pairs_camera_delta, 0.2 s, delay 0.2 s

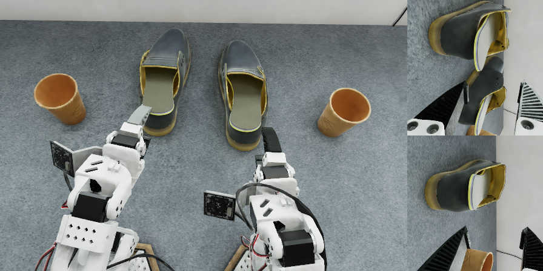R 82 21 435, -10 -54 84, -1 -84 -54, 43. L -90 -10 446, 16 -50 85, 14 -84 -52, 43. Camera 549, 4 -42 -91

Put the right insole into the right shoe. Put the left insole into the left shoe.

done
